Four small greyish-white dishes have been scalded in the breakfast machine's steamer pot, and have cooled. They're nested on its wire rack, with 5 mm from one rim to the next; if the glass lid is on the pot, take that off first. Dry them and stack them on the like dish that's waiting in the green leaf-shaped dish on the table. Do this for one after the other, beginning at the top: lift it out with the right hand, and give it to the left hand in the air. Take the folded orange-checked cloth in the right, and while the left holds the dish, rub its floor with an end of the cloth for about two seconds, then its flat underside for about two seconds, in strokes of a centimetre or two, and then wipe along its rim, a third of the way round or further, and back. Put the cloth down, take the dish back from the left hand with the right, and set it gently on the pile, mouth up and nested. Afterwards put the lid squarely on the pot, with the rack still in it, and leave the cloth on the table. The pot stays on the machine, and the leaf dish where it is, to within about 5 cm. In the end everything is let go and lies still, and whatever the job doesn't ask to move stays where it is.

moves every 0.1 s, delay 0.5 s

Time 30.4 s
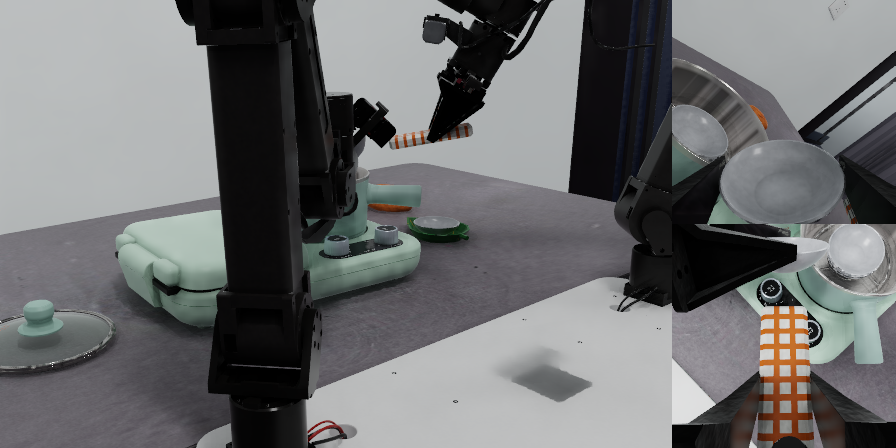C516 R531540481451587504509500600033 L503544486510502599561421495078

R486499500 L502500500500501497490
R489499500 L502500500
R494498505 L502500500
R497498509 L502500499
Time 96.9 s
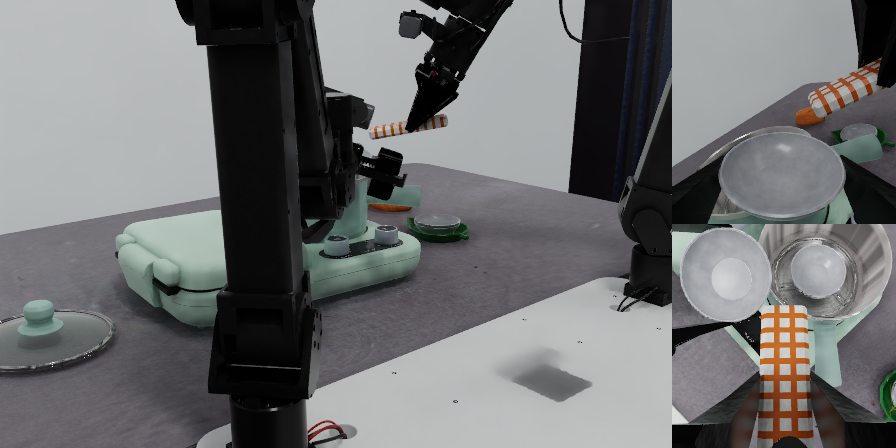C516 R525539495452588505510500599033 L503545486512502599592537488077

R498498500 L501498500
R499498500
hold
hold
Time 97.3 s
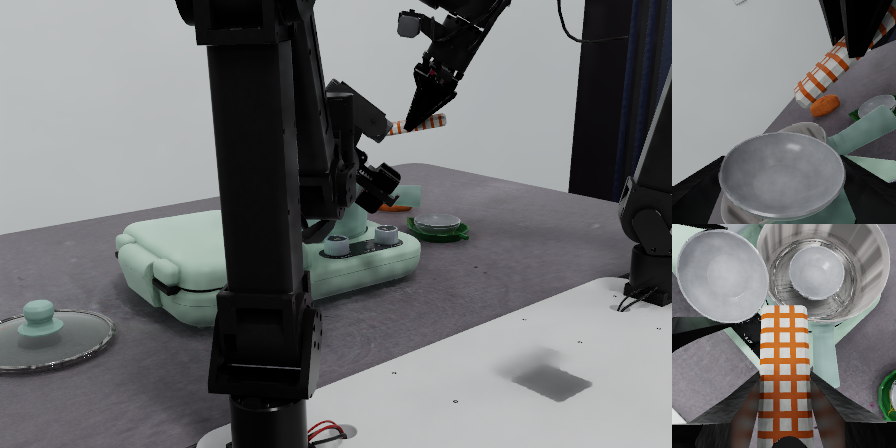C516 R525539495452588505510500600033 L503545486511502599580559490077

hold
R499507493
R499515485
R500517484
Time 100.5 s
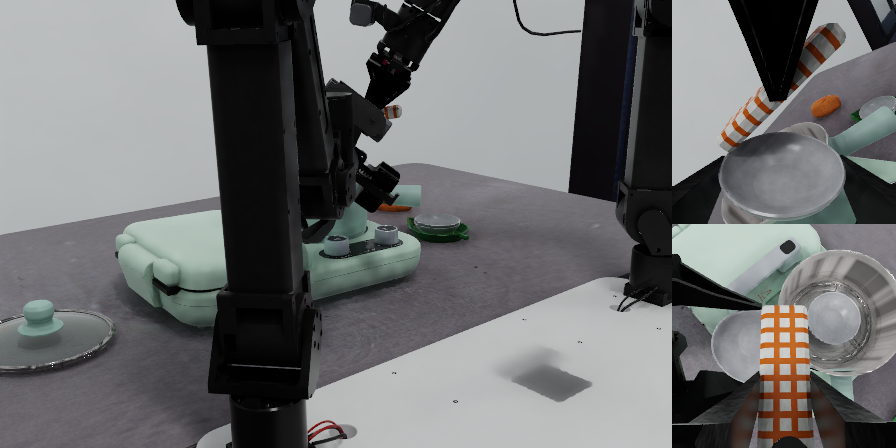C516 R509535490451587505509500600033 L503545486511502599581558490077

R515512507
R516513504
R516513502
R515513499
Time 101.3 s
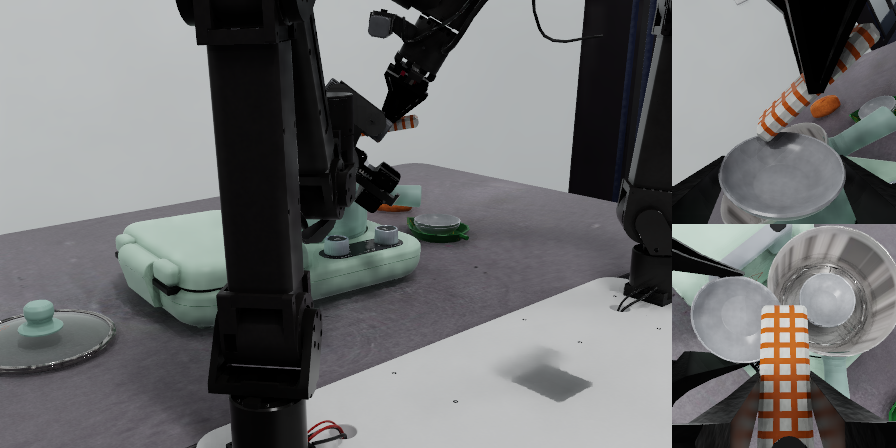C516 R516539493451587505510500600033 L503545486511502599581558490077

R508509491
R505506493
R503505494
R502504497
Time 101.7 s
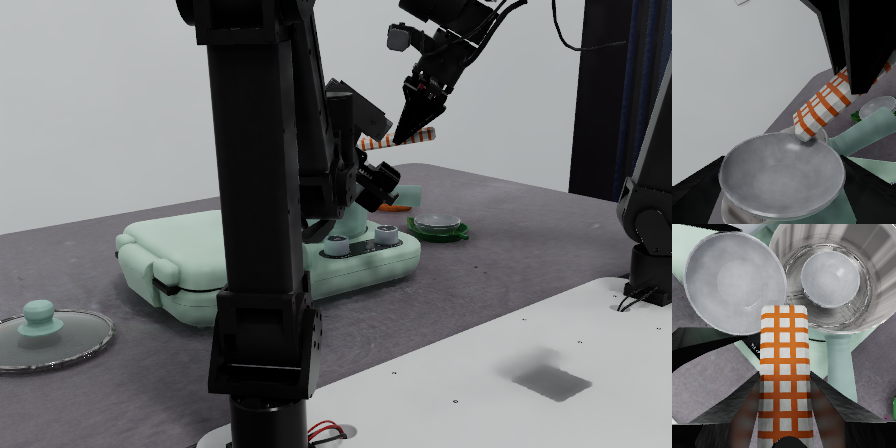C516 R521543492451587505509500600033 L503545486511501599581558490077

R501503499
R504495499
R507487499
R506489499
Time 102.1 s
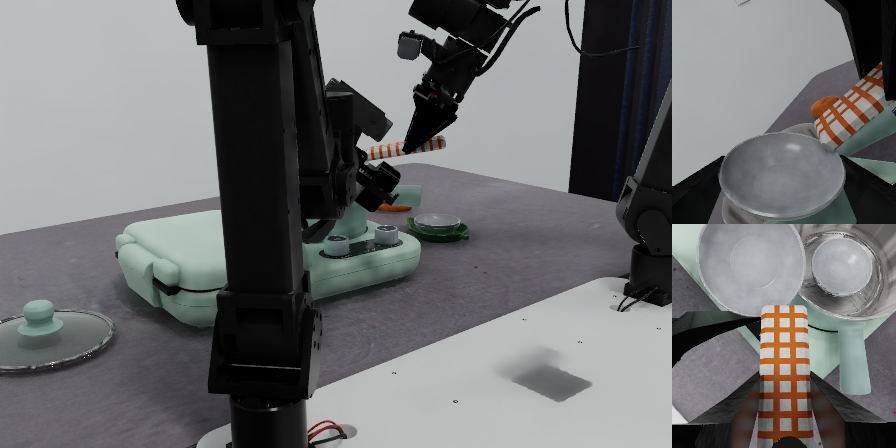C516 R524545488451587505509500600033 L503545486511501599581558490077

R503496499 L499503500
R502501500 L499503500
L499503500
L499502500
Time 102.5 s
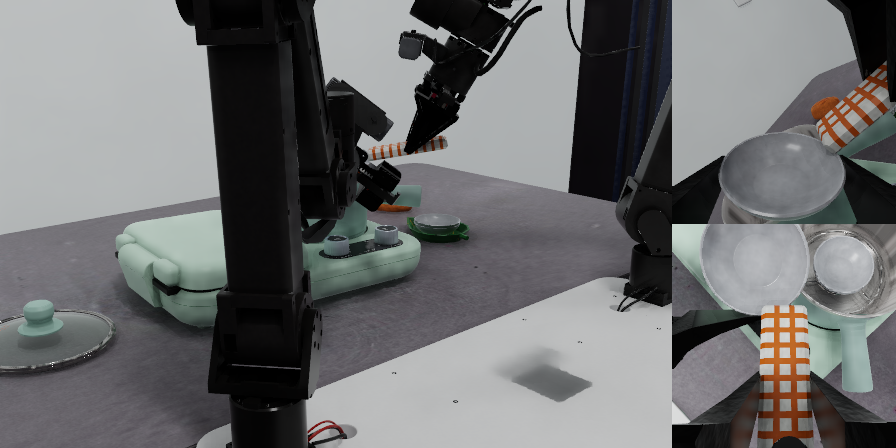C516 R525544488451587505509500600033 L503544486512501599581558490077

hold
hold
hold
hold
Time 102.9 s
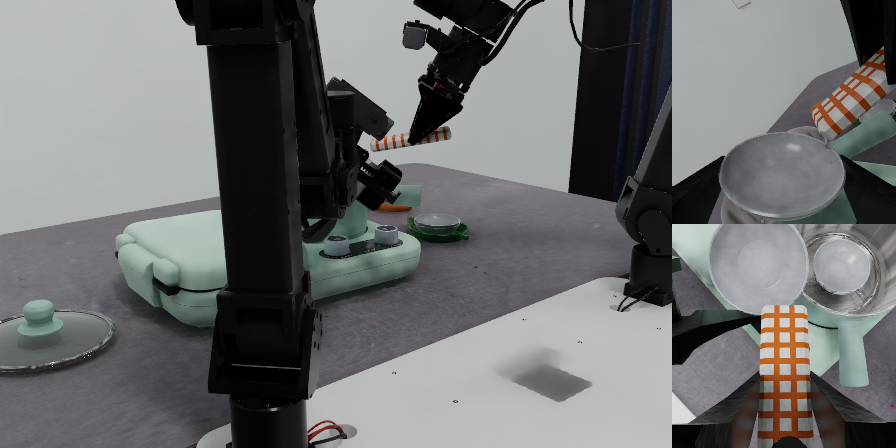C516 R525542487451587505509500600033 L503544486512501599581558490077

R515500503
R530499505
R527499504
R527504505500500500490
R531509507500502500490
R535510508500503500490
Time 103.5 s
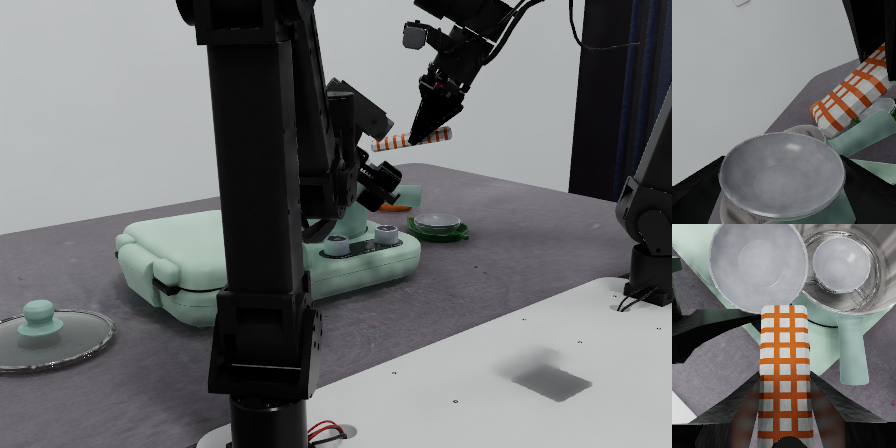C516 R526542488451587505510500600033 L503545486512501599581558490077

R529515510500505502490
R525524512501507503490
R521526512501508503490
R515526513502510505490
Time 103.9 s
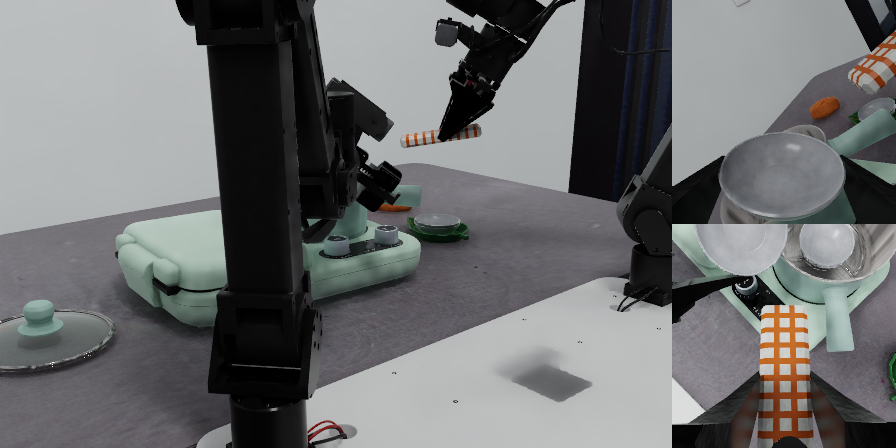C516 R537542490451587507512499599033 L503545486512501599581558490077

R511529514502511506490
R509529515502512506490
R508529516503513506490 L500501500498500488490
R508530517503513506490 L500500500497500476490
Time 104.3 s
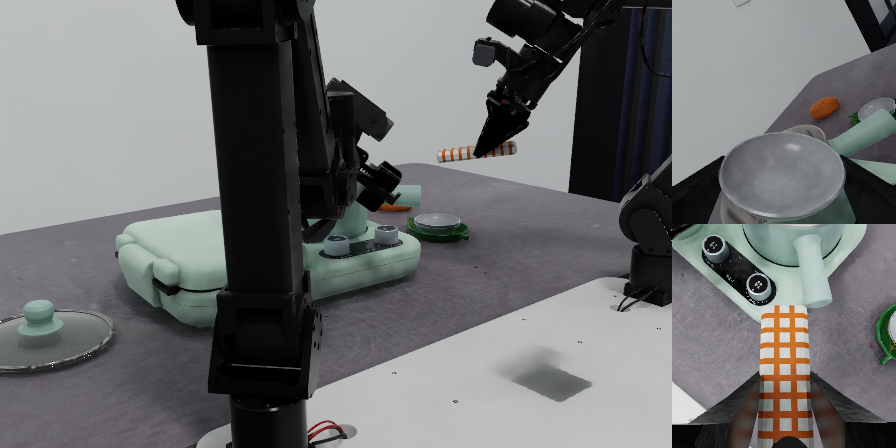C516 R550549494450586512522499598033 L503545486512501599581558490077

R508528517503513505490 L500500500497500471490
R507528515503512505490 L500500500496500467490
R507530515503511506490 L500500500496500464490
R506526513502509505490 L500500500497500469490
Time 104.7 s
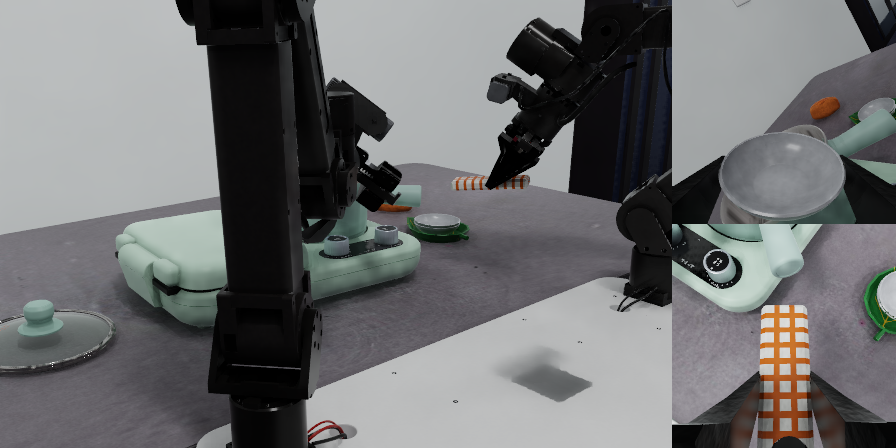C516 R555561499448583521536499593033 L503545486512501599582556490077

R503522509502506504490 L500499500498500482490
R500519506502504504490 L501499500500500493490
R500517505502504503490
R499510505502503503490
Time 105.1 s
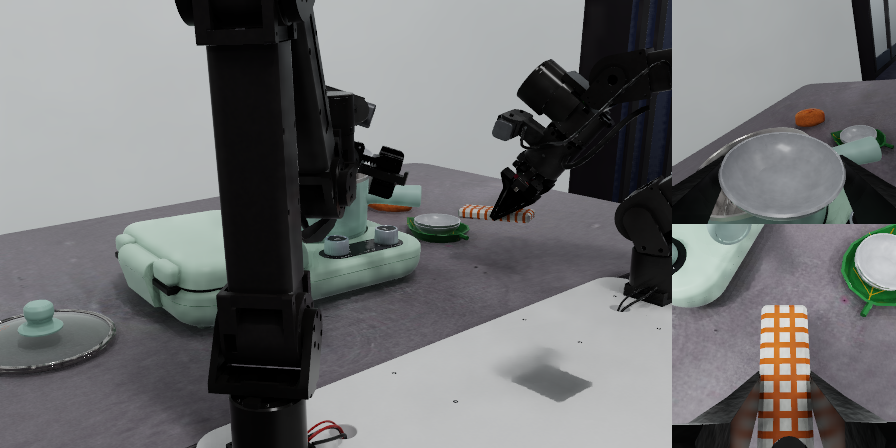C516 R559574504448580531550499587033 L503545486511502599597522489077

R499508504
R499509503
R499509502
R499508502
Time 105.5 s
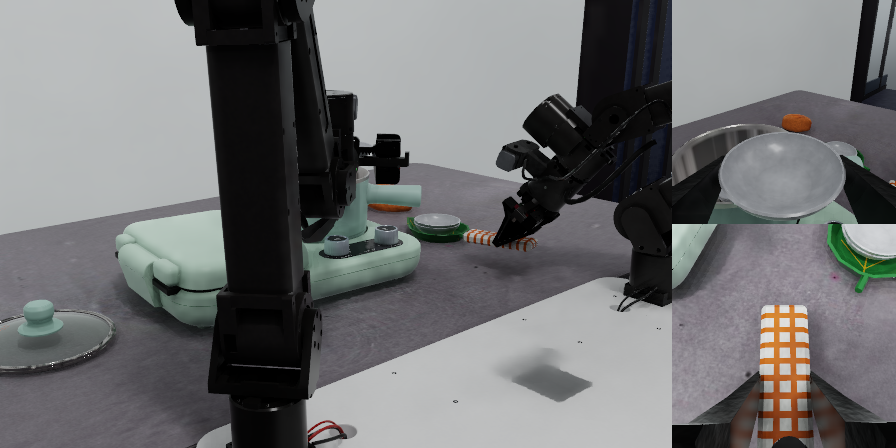C516 R561584507448578536557500582033 L503545486511502599599501489077

R499506501
R499506501
R499507501
R499506500
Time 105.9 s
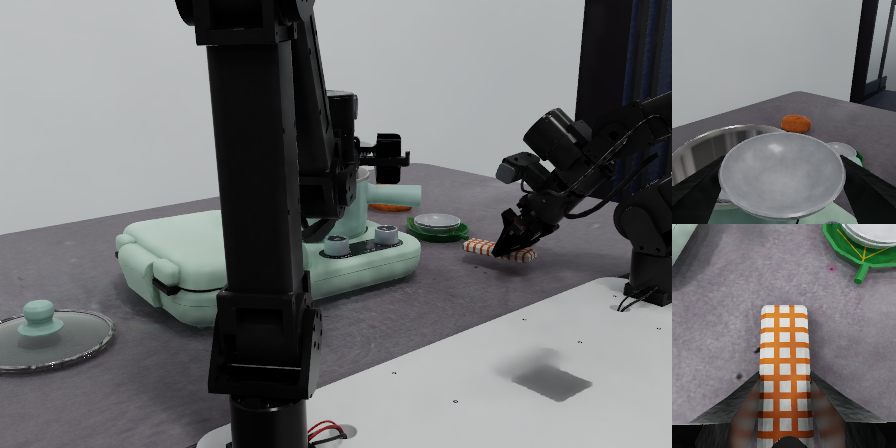C516 R561588508448577538559500581033 L503544486511501599599501489077

R498503500
hold
hold
hold
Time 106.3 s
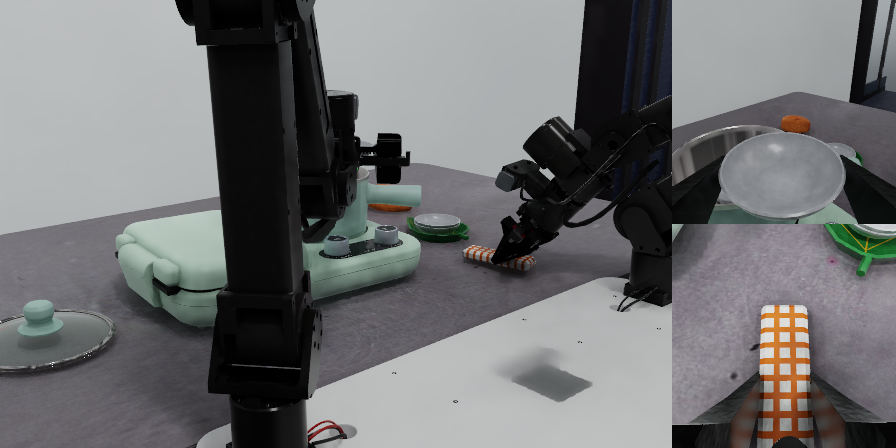C516 R561591508448577538559500581033 L504544486512501599599501488077

R500500500500500500525
R500500500500500500525
R500500500500500500517
hold
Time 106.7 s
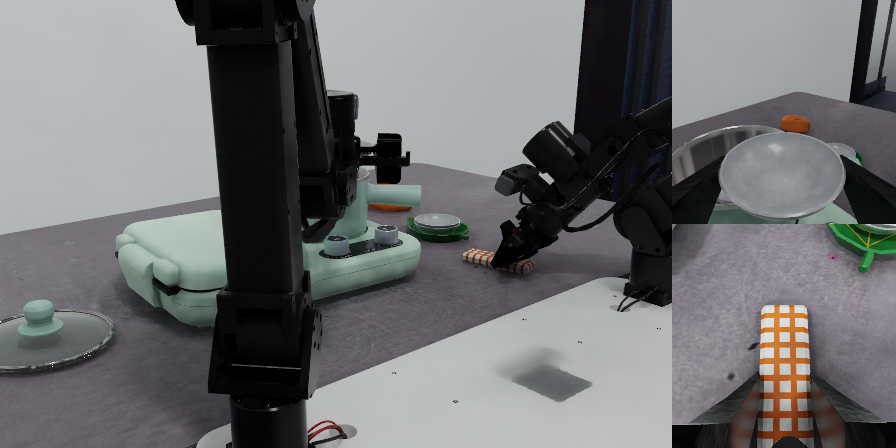C516 R561592508448576538559500581033 L504544486512501599599501488077

hold
hold
hold
R498481499
